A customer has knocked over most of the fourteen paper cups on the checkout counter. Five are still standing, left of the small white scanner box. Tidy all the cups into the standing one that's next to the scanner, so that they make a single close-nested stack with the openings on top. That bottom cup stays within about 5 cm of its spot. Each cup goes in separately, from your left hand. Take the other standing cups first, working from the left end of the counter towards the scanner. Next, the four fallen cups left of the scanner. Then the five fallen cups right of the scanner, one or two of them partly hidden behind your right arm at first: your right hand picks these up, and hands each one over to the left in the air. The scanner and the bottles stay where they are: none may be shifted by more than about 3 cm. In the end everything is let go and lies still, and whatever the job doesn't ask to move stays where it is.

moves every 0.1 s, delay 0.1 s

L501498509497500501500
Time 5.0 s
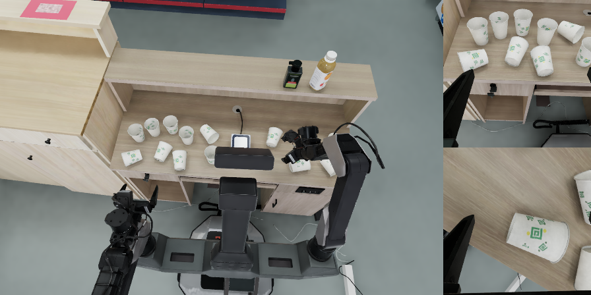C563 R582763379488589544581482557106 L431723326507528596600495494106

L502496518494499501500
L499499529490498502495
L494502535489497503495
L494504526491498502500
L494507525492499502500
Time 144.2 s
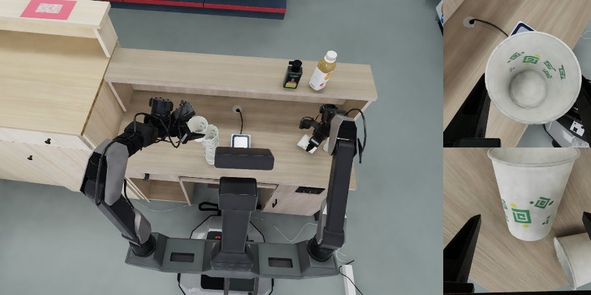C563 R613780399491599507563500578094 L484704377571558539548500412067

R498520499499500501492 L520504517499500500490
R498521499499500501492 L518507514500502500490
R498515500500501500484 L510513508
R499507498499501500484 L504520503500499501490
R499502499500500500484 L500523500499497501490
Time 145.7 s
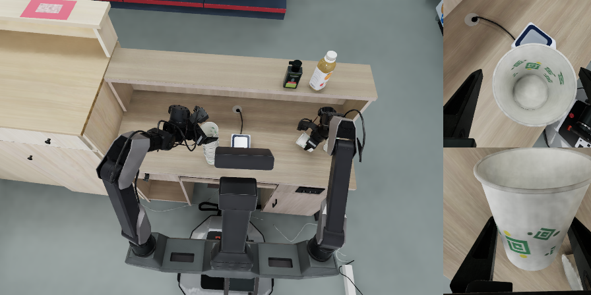C563 R608781399482598510562503578059 L492722384568558545555500416089

R475472498507500512490 L499501499
R471474497507500512490
R468475497507499511490
R467475496506498511490
R467475496506498511490
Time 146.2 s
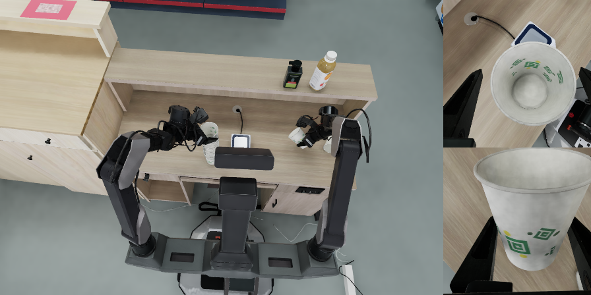C563 R595770398462590522561506579059 L492722384568558545555500416090

R479483498504499507490
R479483497504499507490 L495494496
R473480497505499509490 L490487492
R467477494505498511490 L486483491
R477482498504498507490 L490488494
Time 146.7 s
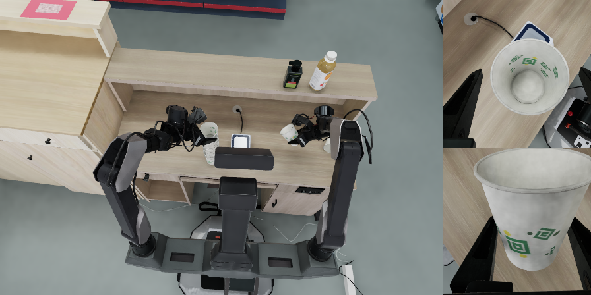C563 R582761397449581528558509581059 L490719382568558544554500416090

R479482497504499507490 L494490497499502498506
R474480497505499510490 L496488498498505496506
R468477494505498511490 L495486501498506495500
R479483497504498507490 L496489503499503497500
R479482496504498507490 L506493508499503496500
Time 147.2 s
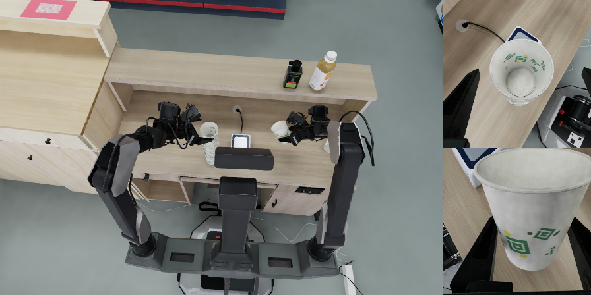C563 R569753396437571533555510583059 L488713379574555538548495412095

R475479496504498510490 L517493510498507494500
R468476493505497511490 L522495513497509493500
R479482496504498507490 L515498510498505496500
R479481495504498507490 L518499510498505496507
R476478495504498510490 L527498510497508494507
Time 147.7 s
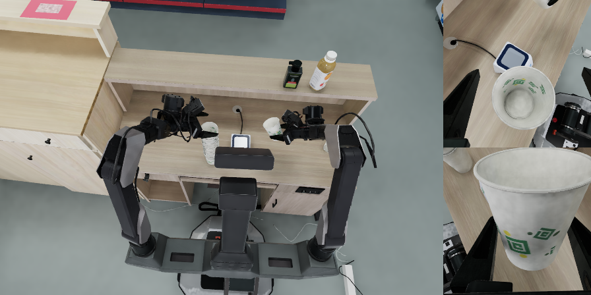C563 R558744395428559536551512585059 L495711383582549528538488408097

R470474493505497511490 L533496514497509492500
R480482495504498507490 L522502510497505496500
R480482495504498508490 L523503509498505496500
R477478494504498510490 L528500509498507494500
R474476493504497510490 L532498511498508493500
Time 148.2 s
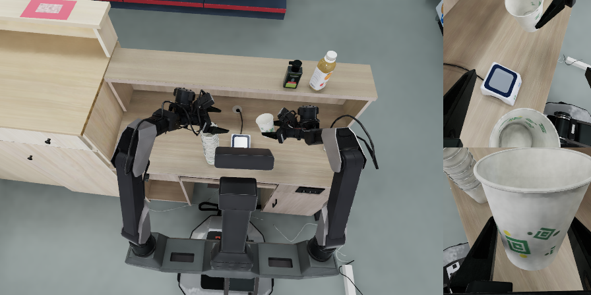C563 R547735393419545538548513587059 L507709387590541516526482405102

R481482494503497507490 L523503508497506496500
R487487496503498505490 L520503506498505496500
R490490497502499504490 L518501505498504496500
R491491497502499504490 L517500505499504496500
R492492497501499503490 L514500504499503497500
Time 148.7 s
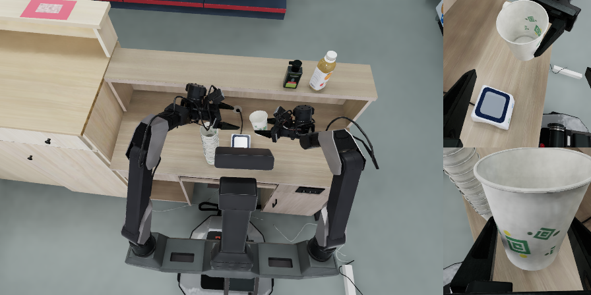C563 R539727392414534538544513589059 L517710390594534506515477404102

R494494497501499503490 L512502503498502498500
R495494498501499503490 L510501502499502498500
R496495498 L509500502499502498500
R495495498501499502490 L509501502499502498500
R495494498 L509501501
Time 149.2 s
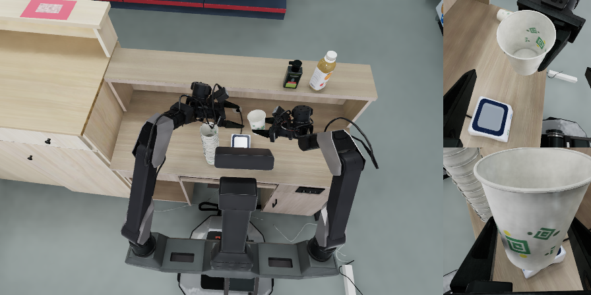C563 R536725391412530537543513589059 L522710392595530502510475404102

R496496498 L508501501499502499500
R498497499 L505499501
L502500500
hold
hold
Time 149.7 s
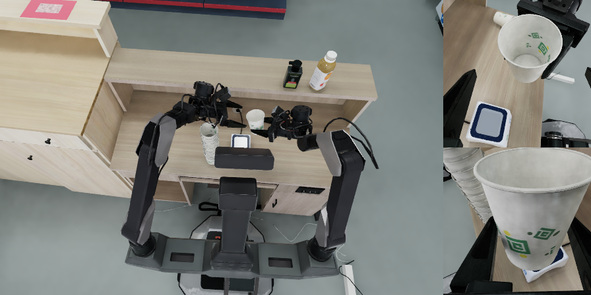C563 R535724391412529537542513590059 L524710392596529500508474404102

L512503499
L522507499501500499500
L529511499
L528512499
L526509500500500500492
L523506501501500500492
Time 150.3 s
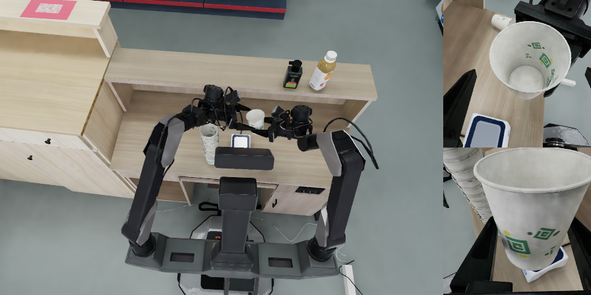C563 R535724391412529537542513590059 L534714391596529500508474404100

L514502501501500500484
L506501501500500500484
L501500501500499500484
L500500501500499500484
L500500500500499500484
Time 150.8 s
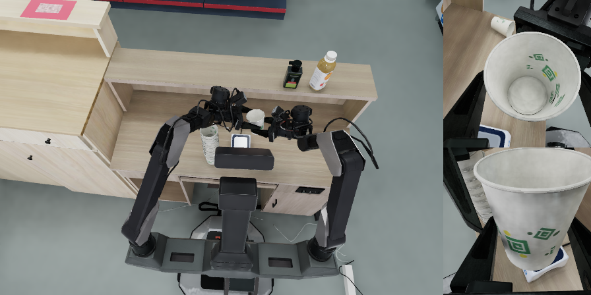C563 R535724391412529537542513590059 L539715391596528500508475403074

L500501500499500500484
L500500500500500500484
L500500501500500500492
L500501500499500501492
R500500500500500501525 L500501500499500501492
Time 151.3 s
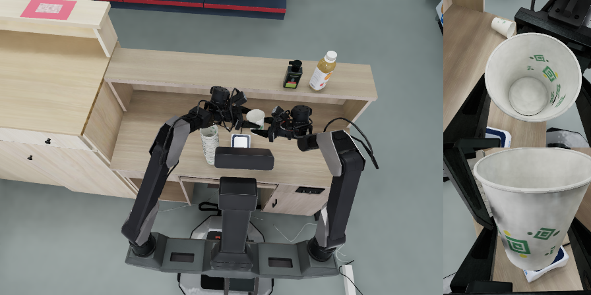C563 R535724391412529537542514590059 L539715392596528501508475403067

R500500500500500501525
R500501501500500500517
hold
hold
hold
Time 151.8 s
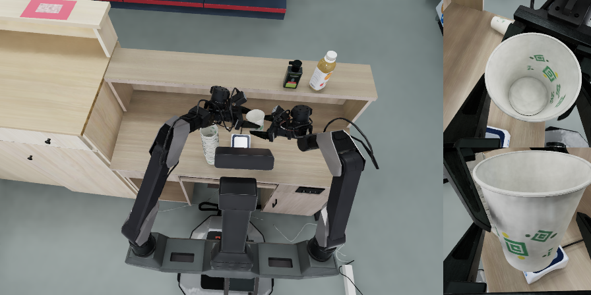C563 R535723391411528537542513590082 L539715391596529500508475404067

hold
R514497495
R527492490
R525492493
R526492496497506498500 L494502502
R531495494493509497500 L488503504
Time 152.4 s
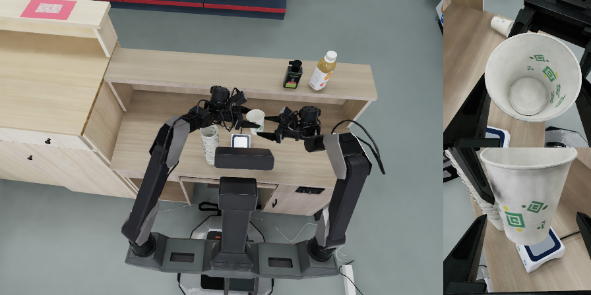C563 R542721388412529537542514590082 L539715391596528500508475404067

R539502499490513496500 L483497503501499500490
R539505505490514495500 L479492502
R529507506493511496500 L484487501
R528510507493510497506 L482486501502500500490
R531513509492511497506 L479487499502500501490
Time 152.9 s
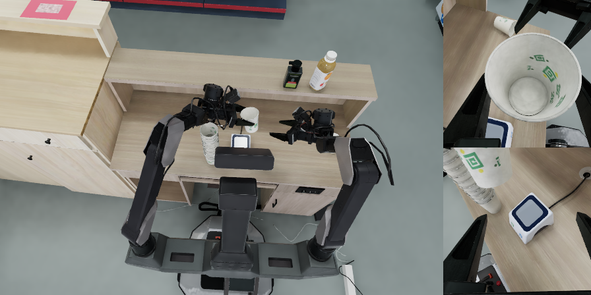C563 R557724387421540546558525578083 L532712392596528501508476403067

R532514510492511496500 L478488500
R532513510493511496500 L477486499501500501490
R534515511492512496500 L476486498502500501490
R534516510492511496500 L476487498
R534516510492511497500 L476485497502499501490
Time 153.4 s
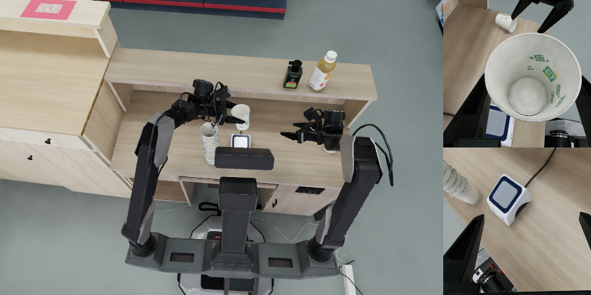C563 R572730391433551553572531562087 L522707392595530501508479403066

R535517510492512497500 L476487497
R535517510492512496500 L476488497
R535517509492511496505 L475489497501499501490
R535517509492511497505 L475489496502499502490
R535517508492512497500 L475489495
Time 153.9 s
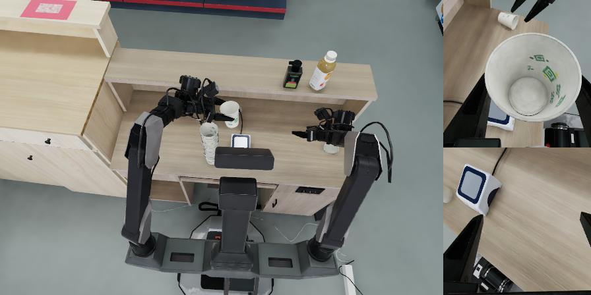C563 R588738394446562556584534543090 L512701391595531502508482402066

R536518507492512496500 L475490495501499501490
R536518507492511496500 L474492495502499501490
R536518507492511497500 L474493495
R536519507492512497500 L474494494501499501490
R536519506492512497500 L474496493
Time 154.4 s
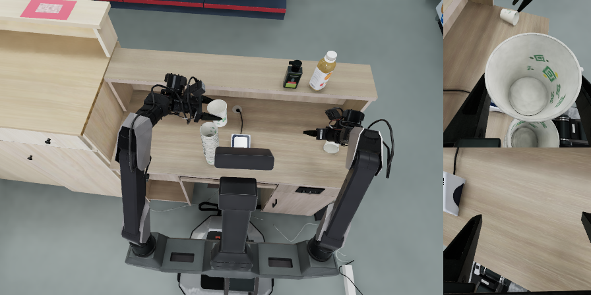C563 R604746396460573556592534522092 L500696388595532503509485401066

R535518505492511497500 L474497493501499501490
R536519505492512496500 L473499492502498502490
R537520505492512496500 L473500491
R535519504492511497500 L474499491501499501490
R535521504491512497500 L475502490501499502490
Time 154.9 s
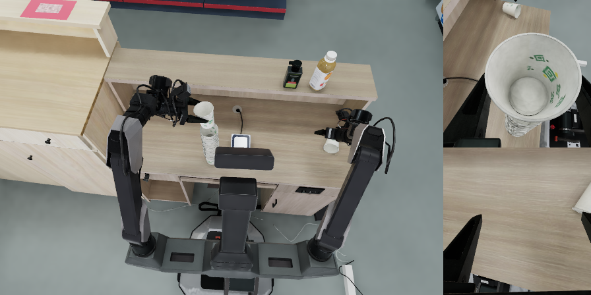C563 R620755398474582551595530500092 L488695385594534505510489401066

R535521504491512496500 L474504488501499502490
R531520504493511497500 L477503488501499502490
R527520504493511497500 L482504485502499504490
R524519504493510496500 L487505482502501504490
R519517504494509497500 L490505482501501504490
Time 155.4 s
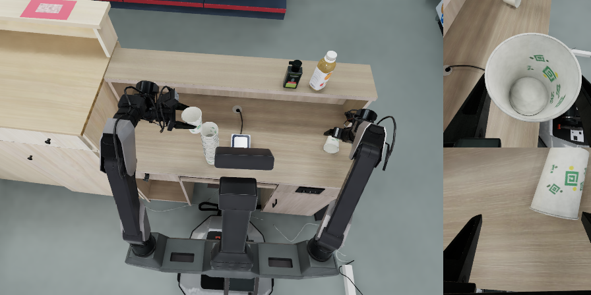C563 R634764399488589543595523478092 L478697379592538506509494401066

R515514503495507498500 L492505487501500504490
R511513503496506498500 L497504488501501504490
R508511504496506497500 L500503488501501503490
R505510504496505497500 L502503489501502503490
R502508504497503498500 L502502490501502503490
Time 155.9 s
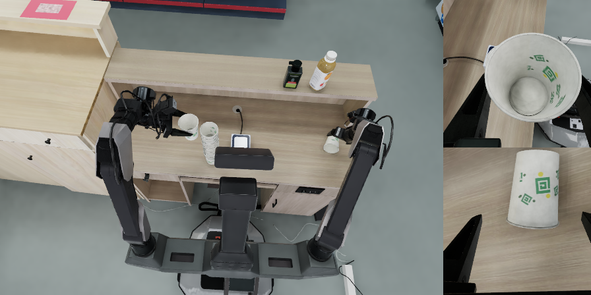C563 R641769400497593536592517465092 L476699373590543506508497400066

R501508504498503499500 L502502492
R502508504498504499500 L502502491500502502490
R502508504497503498500 L502502491501502503490
R500506503 L502501493
R499504502 L501500496
